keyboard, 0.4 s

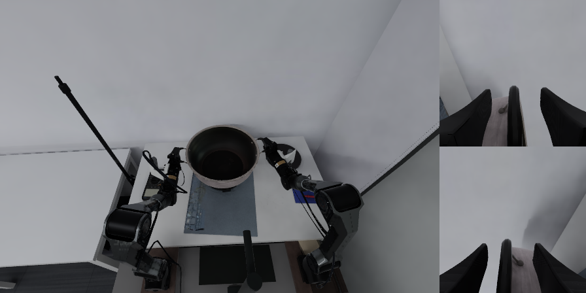R 203 690 607, -30 4 95, 14 99 0, 47. L -213 684 547, 3 3 100, 13 -99 2, 51. Camera 891, -2 76 65, 100 2 0

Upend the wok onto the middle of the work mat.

R> a1 x1 L> x1
